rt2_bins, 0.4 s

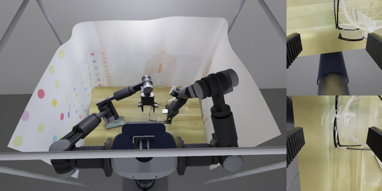R 325 -153 249, 4 26 -96, 100 -3 4, 75. L 380 -36 253, -18 -4 -98, -11 -99 6, 75. Camera -167 0 1419, 51 0 -86, -2 -100 -1

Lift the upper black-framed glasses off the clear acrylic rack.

0 129 127 118 127 127 128 25 129 125 119 128 130 128 23
